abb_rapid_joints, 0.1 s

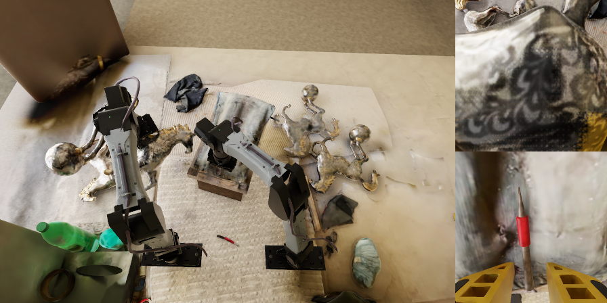R joints 45 115 107 -79 7 64, 295 46 260, 11 -5 -99, -33 -95 1, 26. L joints 19 89 100 -74 -2 -15, 332 339 394, 42 19 -89, 55 -83 8, 86. Camera -119 41 1095, 49 -1 -87, 2 -100 2
T_ROB_R: MoveAbsJ [44.6,115.3,106.6,-78.6,7.0,63.8], vmax, fine, tool0;
T_ROB_R: g_MoveTo 26.5;
T_ROB_L: MoveAbsJ [18.8,89.1,99.7,-74.0,-1.9,-15.2], vmax, fine, tool0;
T_ROB_L: g_MoveTo 85.9;

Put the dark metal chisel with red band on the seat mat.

T_ROB_R: MoveAbsJ [45.3,115.2,102.3,-74.7,7.0,61.3], vmax, fine, tool0;
T_ROB_R: g_MoveTo 25.7;
T_ROB_L: MoveAbsJ [18.9,89.5,99.8,-74.0,-1.9,-15.0], vmax, fine, tool0;
T_ROB_L: g_MoveTo 44.9;
